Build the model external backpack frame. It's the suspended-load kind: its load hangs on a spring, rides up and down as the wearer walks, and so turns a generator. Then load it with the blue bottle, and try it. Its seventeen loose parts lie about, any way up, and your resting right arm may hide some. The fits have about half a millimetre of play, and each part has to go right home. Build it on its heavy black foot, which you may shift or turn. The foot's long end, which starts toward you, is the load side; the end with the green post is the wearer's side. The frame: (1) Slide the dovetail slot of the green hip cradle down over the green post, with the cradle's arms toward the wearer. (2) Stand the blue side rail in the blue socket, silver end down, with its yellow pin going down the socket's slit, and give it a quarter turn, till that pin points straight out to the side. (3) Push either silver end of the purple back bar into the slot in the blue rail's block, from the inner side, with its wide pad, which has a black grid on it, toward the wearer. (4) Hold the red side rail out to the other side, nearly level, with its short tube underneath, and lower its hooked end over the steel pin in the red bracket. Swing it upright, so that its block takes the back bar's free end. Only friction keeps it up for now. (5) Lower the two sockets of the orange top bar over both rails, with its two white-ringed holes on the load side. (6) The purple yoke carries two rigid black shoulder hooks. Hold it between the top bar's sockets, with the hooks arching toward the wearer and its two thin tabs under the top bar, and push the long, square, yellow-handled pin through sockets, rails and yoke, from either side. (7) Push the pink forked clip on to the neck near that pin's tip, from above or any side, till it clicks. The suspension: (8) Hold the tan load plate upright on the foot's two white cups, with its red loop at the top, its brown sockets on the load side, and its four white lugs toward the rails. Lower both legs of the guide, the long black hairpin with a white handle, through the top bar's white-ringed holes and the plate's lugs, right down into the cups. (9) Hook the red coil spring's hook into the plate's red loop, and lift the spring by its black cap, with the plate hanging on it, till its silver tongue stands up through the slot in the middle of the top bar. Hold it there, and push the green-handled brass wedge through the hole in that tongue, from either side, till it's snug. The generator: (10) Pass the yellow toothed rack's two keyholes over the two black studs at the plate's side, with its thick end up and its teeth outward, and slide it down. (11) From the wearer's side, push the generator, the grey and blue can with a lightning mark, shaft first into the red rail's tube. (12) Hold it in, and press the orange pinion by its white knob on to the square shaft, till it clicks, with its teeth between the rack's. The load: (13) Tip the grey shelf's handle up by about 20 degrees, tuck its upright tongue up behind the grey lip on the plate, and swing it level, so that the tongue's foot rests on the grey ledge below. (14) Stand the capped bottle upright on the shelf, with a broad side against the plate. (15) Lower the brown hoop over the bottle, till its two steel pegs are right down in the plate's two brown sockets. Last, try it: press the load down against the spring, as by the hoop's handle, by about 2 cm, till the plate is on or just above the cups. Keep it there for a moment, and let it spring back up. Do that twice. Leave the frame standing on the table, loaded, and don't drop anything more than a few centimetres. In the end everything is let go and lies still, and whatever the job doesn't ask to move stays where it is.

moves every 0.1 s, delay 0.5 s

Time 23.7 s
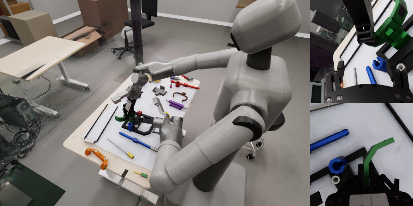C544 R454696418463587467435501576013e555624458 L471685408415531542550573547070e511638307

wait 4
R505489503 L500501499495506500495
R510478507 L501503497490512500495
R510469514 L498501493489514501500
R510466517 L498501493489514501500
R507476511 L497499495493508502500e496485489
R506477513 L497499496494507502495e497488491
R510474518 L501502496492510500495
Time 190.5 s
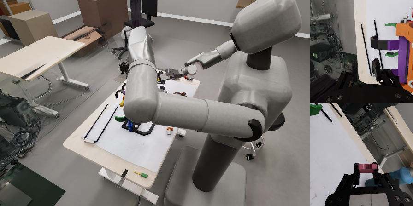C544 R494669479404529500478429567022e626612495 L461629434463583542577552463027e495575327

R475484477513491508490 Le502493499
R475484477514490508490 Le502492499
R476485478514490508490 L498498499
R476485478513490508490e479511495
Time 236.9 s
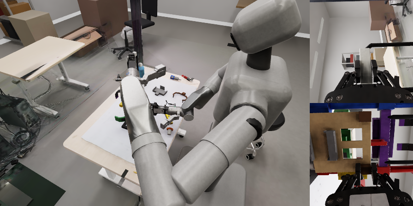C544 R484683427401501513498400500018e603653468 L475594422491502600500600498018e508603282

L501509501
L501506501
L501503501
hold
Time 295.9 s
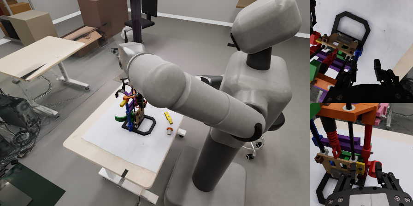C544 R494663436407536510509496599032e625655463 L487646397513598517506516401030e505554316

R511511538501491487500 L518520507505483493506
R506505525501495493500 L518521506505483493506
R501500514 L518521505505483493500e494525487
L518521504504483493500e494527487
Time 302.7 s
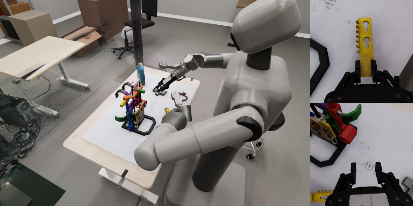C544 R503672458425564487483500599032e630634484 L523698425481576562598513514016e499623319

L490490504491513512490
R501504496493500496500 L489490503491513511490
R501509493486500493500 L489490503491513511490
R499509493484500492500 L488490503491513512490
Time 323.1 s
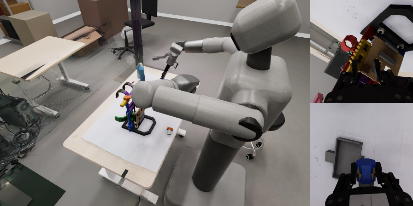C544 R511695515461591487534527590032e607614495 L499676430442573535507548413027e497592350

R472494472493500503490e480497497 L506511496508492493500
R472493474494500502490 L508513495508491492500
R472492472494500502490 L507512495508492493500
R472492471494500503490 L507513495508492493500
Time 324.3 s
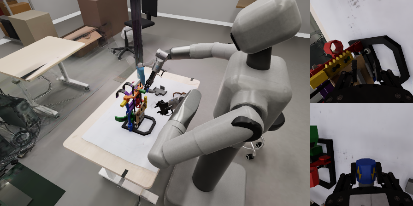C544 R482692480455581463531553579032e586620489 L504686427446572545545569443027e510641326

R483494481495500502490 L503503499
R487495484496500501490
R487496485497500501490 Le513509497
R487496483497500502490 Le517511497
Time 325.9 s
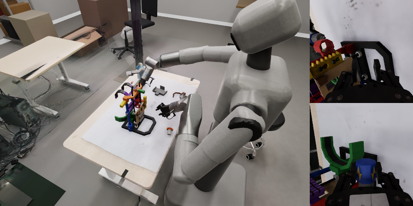C544 R463690456451571448528569567032e570621478 L506689426448571546555570454027e531657319

R493489491498499503490
R493489491498499503490
R493489491498499502490
R494489491497499502490
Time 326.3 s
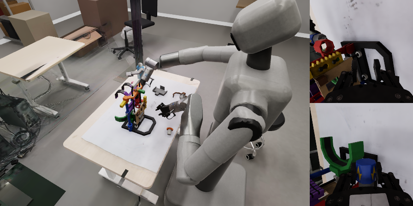C544 R463691455452570448529569566032e569621478 L506690426447571546555570454027e534659319

R494489492497499502490
R493489492498499503490
R493489492498499503490
R494489492498499502490
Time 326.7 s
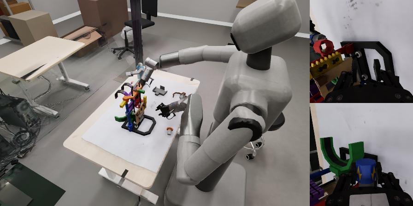C544 R463691455451570448529569567032e569620478 L506690426448571546555570454027e534659319

R494489492498499502490
R493489492498499502490
R493489492498499503490
R493489492498499503490
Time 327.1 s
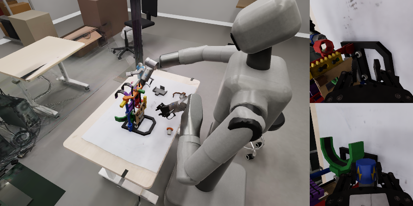C544 R463691455451570448529569567032e569620478 L506690426448571546555570454027e534659319

R494489492497500502490
R494489492497500502490
R494489492498499503490
R494489492498499503490
R494489492497499502490
R494489492497499502490
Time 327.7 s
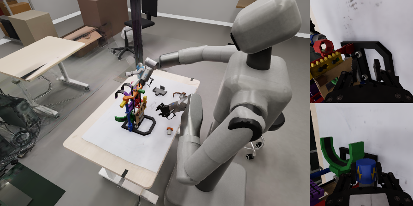C544 R463691455451570448529569567032e569620478 L506690426448571546555570454027e534659319

R493489492498499502490
R493489492498499503490
R493489492498499503490
R493489492498500502490
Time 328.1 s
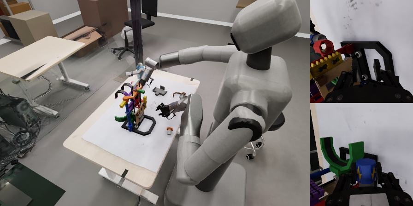C544 R463691455451570448528569567032e569620478 L506690426448571546555570454027e534659319

R494489492498500502490
R493489491498499503490
R493489491497499503490
R493489492497499503490
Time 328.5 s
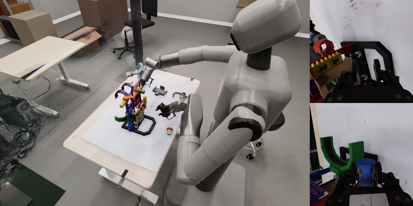C544 R463691455452570448528569567032e569620478 L506690426448571546555570454027e534659319

R494489492498499502490
R494489492498499502490
R493489492498499502490
R493489492498499503490
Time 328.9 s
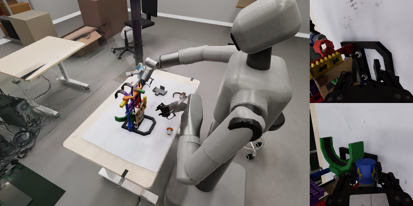C544 R463691455451571448529569567032e569620478 L506690426448571546555570454027e534659319

R493489492498499503490
R494489492497499502490
R494489492497499502490
R493489492498500502490
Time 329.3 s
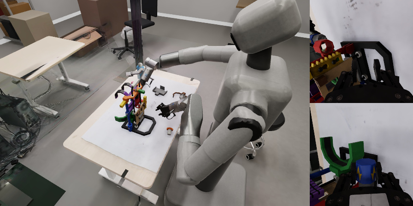C544 R463691455452570448529569567032e569620478 L506690426448571546555570454027e534659319

R493489492498500503490
R493488492498499503490
R494489491498499503490
R494489491498499502490
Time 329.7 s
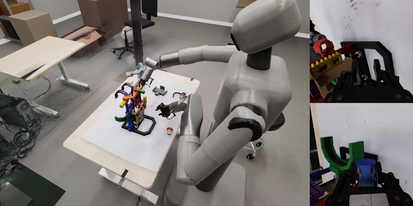C544 R463691455452570448528569567032e569620478 L506690426448571546555570454027e534659319

R493487489497499503490
R493484487497499504490
R493482484496500505490
R493481482496500504490
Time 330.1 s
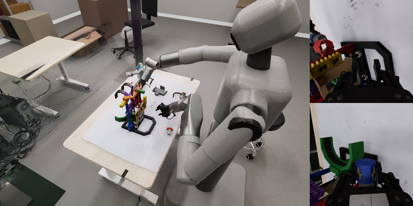C544 R463691455451570448529569567032e569620478 L506690426448571546555570454028e534659319

R493482485496499504490
R492483488496498504490
R492485491497499503490
R492486491498499503490
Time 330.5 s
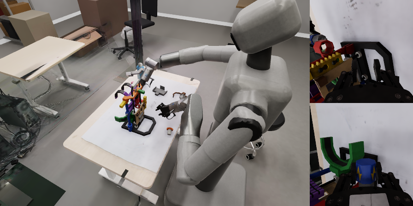C544 R463691455451570449528569567032e570620479 L506690426448571546555570454028e534659319

R492485490497499503490
R492484489497499503490
R492484489497499503490
R491485490497499504490
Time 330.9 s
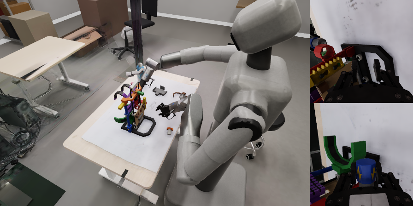C544 R463690453450569448528570566032e571621479 L506690426448571546555570454028e534659319

R491484491497499504490
R492485491497499503490
R492485491497499503490
R492485491497499503490
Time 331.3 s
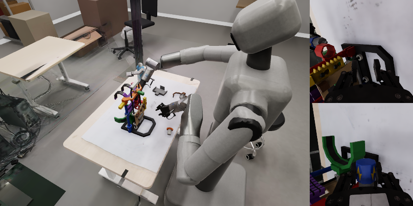C544 R463690453450570448528569566032e571621479 L506690426448571546555570454028e534659319

R492485491497499503490
R492485491497499503490
R492485491497499503490
R491485490497499503490
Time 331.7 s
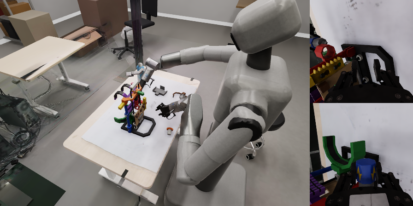C544 R463690453450569448528569566032e571621480 L506690426448571546555570454028e534659319

R491484488497500504490
R491483485497500504490
R493483485497500504490
R493483485497500504490
R493483485497500503490
R492484485497500503490
R492484487497499504490
R493485489497499503490
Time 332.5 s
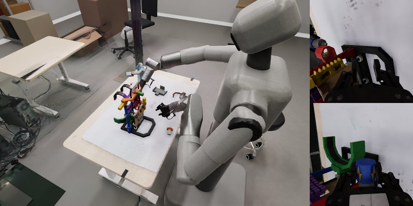C544 R463689452449569449528569566032e572621480 L506690426448571546555570454028e534659319

R493486491497499503490
R493485491497499503490
R493485490497499503490
R493485491497499503490
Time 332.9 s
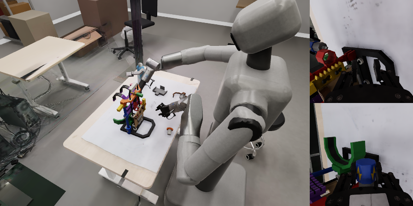C544 R463688450448569450528569566032e573621481 L506690426448571546555570454028e534659319

R492485491497499503490
R492485491497499503490
R492485491497499503490
R492485490497499504490
R492485490497499504490
R494488490498499503490
R495489491498499502490
R495490491498499502490
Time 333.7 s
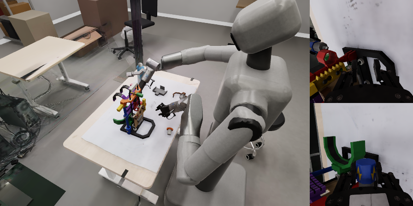C544 R463689450448569450529569566032e573621481 L506690426448571546555570454028e534659319

R495490491498499502490
R494490491498499502490
R494490491498499502490
R494490491498499502490
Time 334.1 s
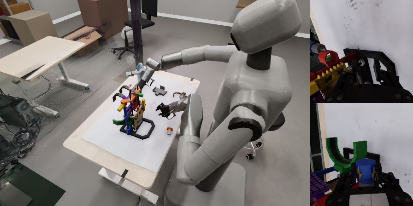C544 R462687450447568449528570566032e573621481 L506690426448571546555570454028e534659319

R495490491498499502490
R495490491498499502490
R496491492
R496492493
R496492493
R496492493
R496493493
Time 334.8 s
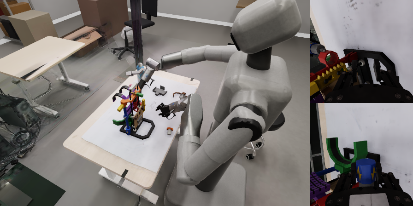C544 R462687450447568449528570566032e573621481 L506690426448571546555570454028e534659319

R496493493
R497494494
R497495495
R497495495
R497495495
R498496495
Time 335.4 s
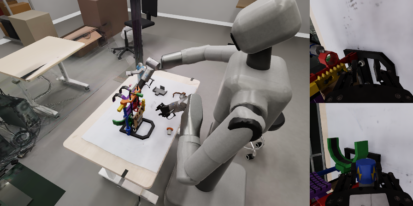C544 R462686449447568449527571566032e573621481 L506690426448571546555570454028e534659319

R498496495
R498496495
R498496495
R498496495
R498496495
R498496495
R498496495
R497497492
R496498489
R495499487499498500490
R497499489
R497500491
R497500491
R497501490
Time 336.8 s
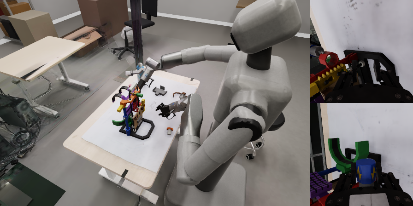C544 R461686449447567449527571565032e573621480 L506690426448571546555570454028e534659319

R498501489
R499501492
R500501494
R500501495
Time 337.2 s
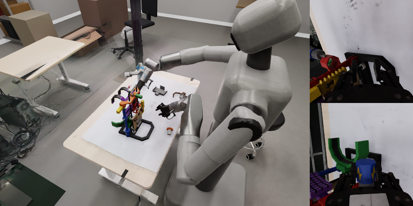C544 R460686446447567448526571565032e571621479 L506690426448571546555570454028e534659319

R500501495
R500501495
R500500495
R500500495
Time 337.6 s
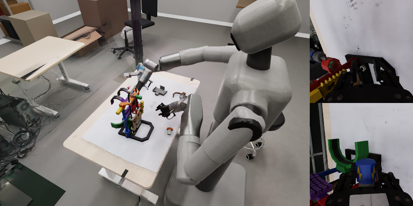C544 R459686445447567448526571565032e570621478 L506690426448571546555570454028e534659319

R500500495
R500500495
R500500495
R500500495
R500500495
R500500495
R499501492
R498501489501499500490
R497502487
R498501486
R498501487500499501490
R498501488
R499501489
R500500491
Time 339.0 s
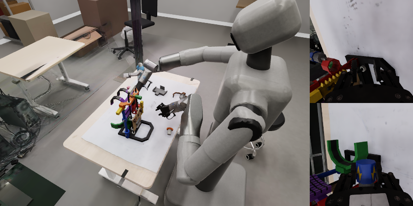C544 R459687444447568449526570566032e570622478 L506690426448571546555570454028e534659319

R500500493
R500500494
R500500494
R500500494
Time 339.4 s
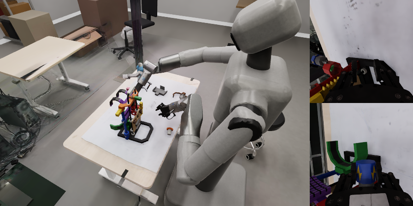C544 R457687441446568450526570567032e569622477 L506690426448571546555570454028e534659319

R500500495
R500500495
R500500495
R500500495
R500500495
R500500495
R500500495
R501500495
R501500495
R500500495
R500499495
R500499495
R501500495
R501500495
R500499496
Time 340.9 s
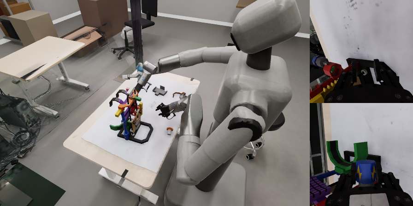C544 R457687440447568449526570567032e569622477 L506690426448571546555570454028e534659319

R500499496
R500500496
R500500496
R500500496
R500499496
R500499496
R501500496
R501500496
R500499496
R500499496
R499499499
R497500501
R493499503
R490499504
R490499504
R495502504
R496503507
R495503507
R494503508
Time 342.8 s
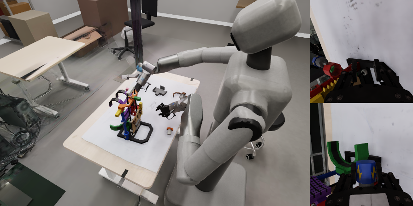C544 R456687440447567448525571566032e567622475 L506690426448571546555570454028e534659319

R495503508
R496502508
R498502506
R500502506
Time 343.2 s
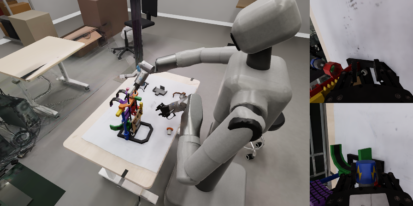C544 R453686440447567447524571566032e564621473 L506690426448571546555570454028e534659319

R501503506
R501503506
R501503506
R501503506
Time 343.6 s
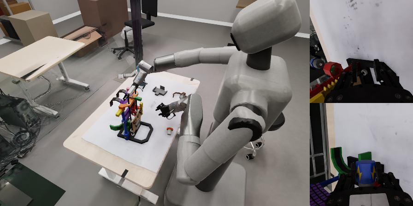C544 R451686441447567447524571566032e562620471 L506690426448571546555570454028e534659319

R501503506
R500502505
R500501504
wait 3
R498501497503501503490
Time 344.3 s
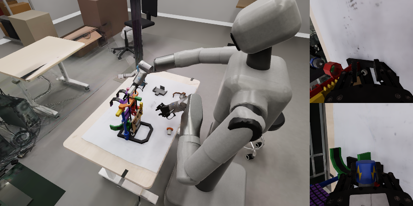C544 R451687441447567448525571566032e561620470 L506690426448571546555570454028e534659319

R496502492505503506490
R501502487504502505490
R505502488503502504490
R507501492502501502490
R510502494
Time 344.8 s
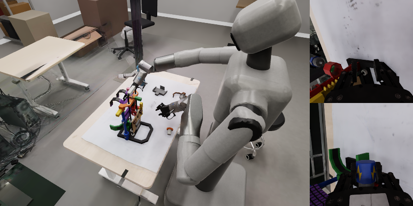C544 R450687442446567449525570567032e562621471 L506690426448571546555570454028e534659319

R508500497
R505500499
R505500499
R506500498
